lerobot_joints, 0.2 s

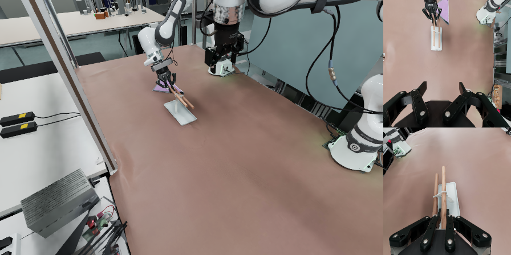R joints 4 21 11 -116 39 128 -97, 535 -270 128, -16 52 -84, 98 -2 -20, 16. L joints -17 19 -24 -75 -6 90 49, 487 115 416, -19 -14 -97, -98 -2 19, 88. Camera 930 623 726, -38 -63 -68, -86 51 0
{"right_j1.pos": 4.3, "right_j2.pos": 21.3, "right_j3.pos": 10.5, "right_j4.pos": -115.8, "right_j5.pos": 38.8, "right_j6.pos": 127.7, "right_j7.pos": -96.8, "right_grip.pos": 18, "left_j1.pos": -17.0, "left_j2.pos": 19.0, "left_j3.pos": -23.5, "left_j4.pos": -74.7, "left_j5.pos": -5.9, "left_j6.pos": 90.1, "left_j7.pos": 49.2, "left_grip.pos": 100}

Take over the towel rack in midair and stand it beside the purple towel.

{"right_j1.pos": 4.2, "right_j2.pos": 22.9, "right_j3.pos": 11.1, "right_j4.pos": -114.7, "right_j5.pos": 40.5, "right_j6.pos": 128.6, "right_j7.pos": -97.7, "right_grip.pos": 0, "left_j1.pos": -17.0, "left_j2.pos": 19.3, "left_j3.pos": -23.6, "left_j4.pos": -74.6, "left_j5.pos": -6.1, "left_j6.pos": 89.9, "left_j7.pos": 49.1, "left_grip.pos": 100}
